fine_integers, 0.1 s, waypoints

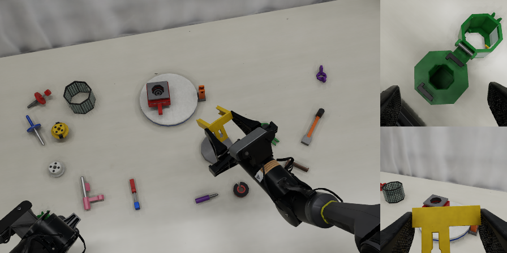R 353 -107 184, 86 48 -17, 48 -87 0, 60. L 154 285 115, 5 36 -93, 71 -67 -22, 84. Camera -6 9 986, 42 -5 -91, -13 -99 0
35297,-10685,18400,-21119,-5441,-17808,5972,15441,28463,11538,-26048,-10625,-2687,8445

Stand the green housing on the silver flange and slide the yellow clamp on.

35275,-10742,18433,-21048,-5448,-17849,1900,15312,28807,10815,-26062,-10645,-2705,8534
